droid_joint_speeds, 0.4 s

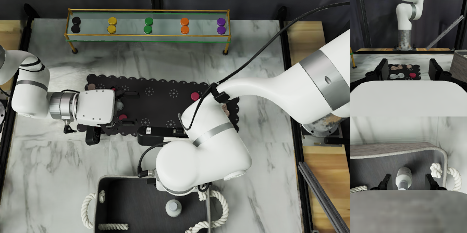R joints 28 9 -68 0 60 117, -237 -86 181, 0 0 -100, -1 -100 0, 51. L joints -2 12 -19 180 86 0, -20 34 149, -1 -100 0, -100 1 1, 70. Camera -340 -81 978, 34 1 -94, 1 -100 -1

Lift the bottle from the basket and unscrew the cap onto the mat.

[0.14, 0.32, -0.25, 0.00, -0.07, 0.14, 0.44, 0.00, 0.00, 0.00, 0.00, 0.00, 0.00, 0.21]
